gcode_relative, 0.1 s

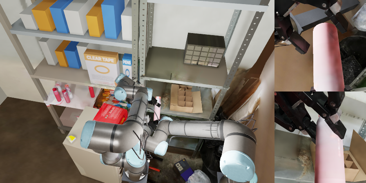R 266 216 240, 87 -30 -40, -16 -93 34, 76. L 337 220 286, -12 -82 -55, 52 42 -74, 35. Camera -478 212 1297, 67 12 -74, 17 -98 0

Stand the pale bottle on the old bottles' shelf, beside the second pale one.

T1 G91 G1 X0.0 Y0.0 Z0.0 A0.0 B0.0 C0.0 S75.8
T2 G91 G1 X2.1 Y1.6 Z3.6 A-0.9 B-0.8 C0.5 S17.7
